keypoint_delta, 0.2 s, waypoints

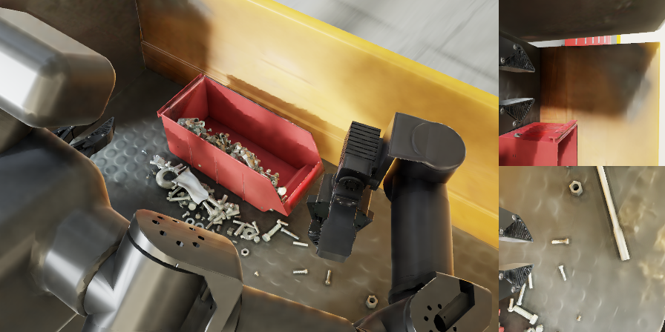R 138 942 518, -6 100 2, -96 -6 28, 26. L -282 910 763, 57 14 81, 81 0 -58, 33. Camera 1012, 0 81 58, 100 0 0

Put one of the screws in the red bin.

R497516471509499499516504486 L501500499506500495500500502
